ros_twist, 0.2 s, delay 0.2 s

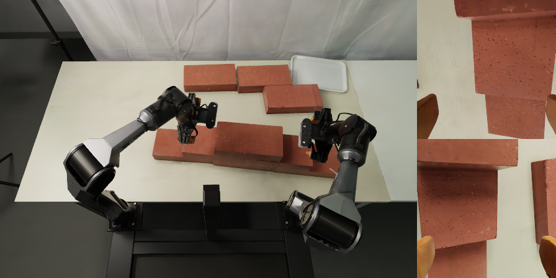R 210 -338 205, 39 10 -91, 92 -13 38, 99. L 264 53 203, 26 -11 -96, -95 15 -28, 98. Camera -177 -5 952, 46 1 -89, -1 -100 -1

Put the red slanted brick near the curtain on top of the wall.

finished: true
